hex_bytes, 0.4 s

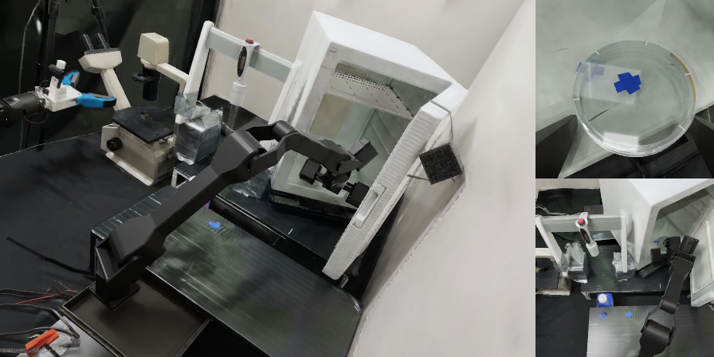R 348 529 840, 28 68 67, 92 1 -40, 82. Camera 616, 16 54 83, 96 -28 0

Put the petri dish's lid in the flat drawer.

8887ED76580080080010B
